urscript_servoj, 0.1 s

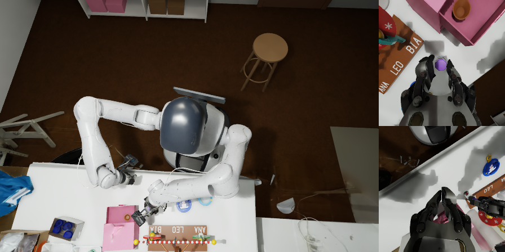R joints -100 42 105 -114 -110 -34 -61, 314 -247 131, -13 31 -94, 27 92 27, 0. L joints -46 -96 35 -88 -65 30 -24, 445 -124 111, 42 -27 -87, -54 -84 0, 28. Camera 328 77 1340, -31 -8 -95, -25 97 0
servoj([-1.7520, 0.7296, 1.8309, -1.9834, -1.9120, -0.5998, -1.0722]) # right
rq_move(255) # right
servoj([-0.8029, -1.6687, 0.6159, -1.5409, -1.1351, 0.5196, -0.4112]) # left
rq_move(197) # left

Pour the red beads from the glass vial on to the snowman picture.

servoj([-0.7933, -1.6604, 0.6079, -1.5428, -1.1288, 0.5231, -0.4124]) # left
rq_move(255) # left
